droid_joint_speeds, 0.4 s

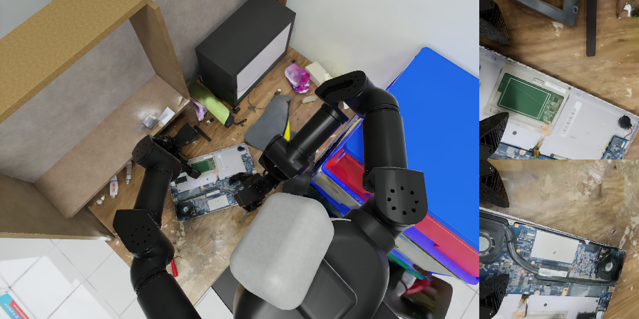R joints -84 -49 128 -129 -57 32 -19, 294 -64 8, 28 45 -85, 96 -17 22, 90. L joints -73 3 -98 -44 29 35 -60, 499 -16 4, -17 -28 -95, -98 0 17, 92. Camera 152 40 1092, 22 -19 -96, -66 -75 0

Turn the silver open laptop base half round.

[0.00, 0.00, 0.00, 0.00, 0.00, 0.00, 0.00, 0.04, 0.00, 0.01, 0.00, -0.02, 0.00, 0.01, 0.00, 0.01]
